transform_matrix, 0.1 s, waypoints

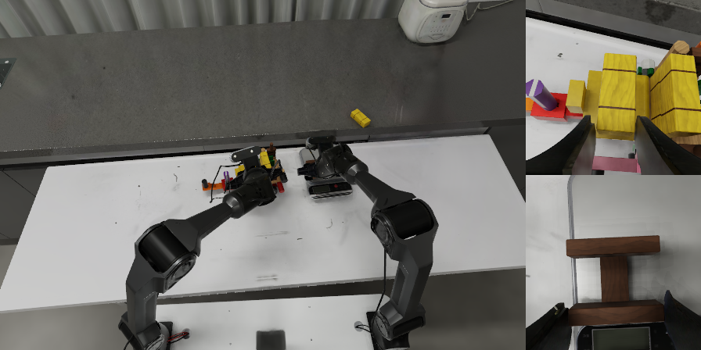R 441 -181 68, 36 3 -93, 9 -100 0, 66. L 412 34 128, 67 12 -74, 22 -97 4, 28. Camera -98 10 933, 53 -1 -85, -5 -100 -2
right matrix: 0.927 0.088 0.364 0.441 0.083 -0.996 0.028 -0.181 0.365 0.005 -0.931 0.068; gripper: 0.066
left matrix: 0.711 0.223 0.667 0.412 0.192 -0.974 0.121 0.034 0.676 0.042 -0.735 0.128; gripper: 0.028

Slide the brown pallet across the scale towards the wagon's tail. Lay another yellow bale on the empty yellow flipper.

right matrix: 0.921 0.089 0.379 0.445 0.084 -0.996 0.031 -0.182 0.380 0.003 -0.925 0.074; gripper: 0.056
left matrix: 0.706 0.223 0.672 0.415 0.151 -0.975 0.164 0.046 0.692 -0.014 -0.722 0.129; gripper: 0.022
